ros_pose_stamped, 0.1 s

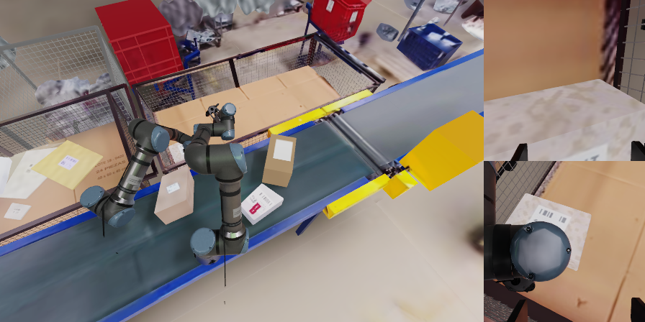R 690 -32 503, 15 48 -87, 96 -29 0, 88. L 636 177 176, -12 43 -89, -68 62 39, 88. Camera -150 -550 1628, 50 19 -85, 35 -94 0
right_pose: {position: {x: 0.6898, y: -0.0324, z: 0.5028}, orientation: {x: -0.776, y: -0.575, z: -0.209, w: 0.153}}
right_gripper: {position: 0.0875}
left_pose: {position: {x: 0.6360, y: 0.1774, z: 0.1764}, orientation: {x: -0.370, y: 0.900, z: 0.229, w: 0.029}}
left_gripper: {position: 0.0876}

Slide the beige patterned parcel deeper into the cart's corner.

right_pose: {position: {x: 0.6898, y: -0.0325, z: 0.5033}, orientation: {x: -0.776, y: -0.575, z: -0.209, w: 0.153}}
right_gripper: {position: 0.0876}
left_pose: {position: {x: 0.6362, y: 0.1771, z: 0.1664}, orientation: {x: -0.370, y: 0.900, z: 0.229, w: 0.030}}
